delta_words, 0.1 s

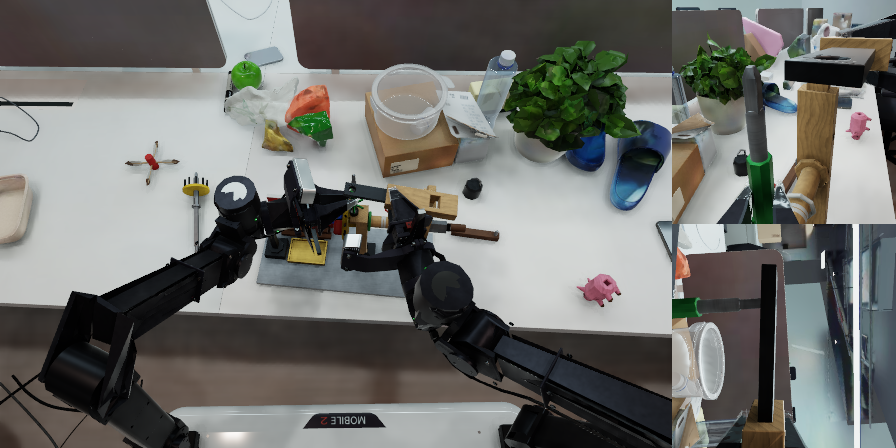R 64 555 344, -23 -3 97, 9 -100 -1, 16. L -4 616 384, 97 1 25, 25 -1 -97, 11. Camera 863, -4 88 48, 100 4 0

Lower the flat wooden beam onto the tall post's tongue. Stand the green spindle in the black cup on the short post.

R right 0 tipaway 0 close 16 L down 6 tipaway 0 close 11
